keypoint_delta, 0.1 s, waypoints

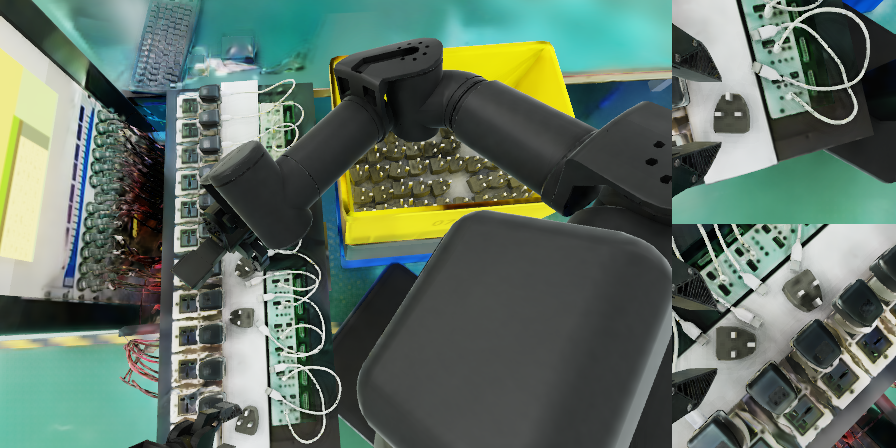R -192 722 127, -16 98 -15, -79 -4 61, 54. L -197 737 -204, 23 97 -2, -16 2 -99, 57. Camera 817, 0 97 26, 100 0 0

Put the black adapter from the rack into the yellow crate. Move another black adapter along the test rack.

R498512498503500498496500503 L502508499499500497500499506
